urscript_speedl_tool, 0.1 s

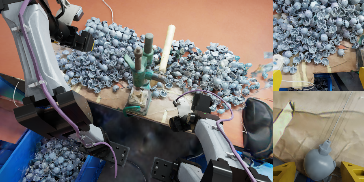R 197 683 201, -10 95 30, 96 1 28, 51. L -212 389 399, 14 88 45, 95 1 -32, 93. Camera 702, 0 88 47, 100 0 0

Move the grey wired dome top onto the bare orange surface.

speedl(in_tool([0.004, 0.004, 0.000, 0.00, 0.00, 0.00]), a=5) # right
rq_move(118) # right
speedl(in_tool([0.000, 0.000, 0.000, 0.00, 0.00, 0.00]), a=5) # left
rq_move(0) # left
